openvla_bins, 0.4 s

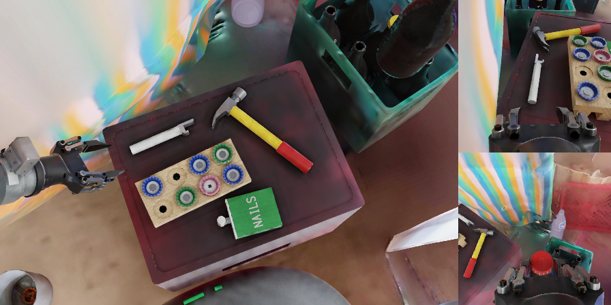R 330 -241 836, -56 -9 83, 49 -84 24, 36. L -209 11 1039, 58 -13 81, 55 79 -26, 55. Camera 1389, 0 -27 -96

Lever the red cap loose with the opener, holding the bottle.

128 128 128 128 128 128 0 156 109 133 137 141 153 145
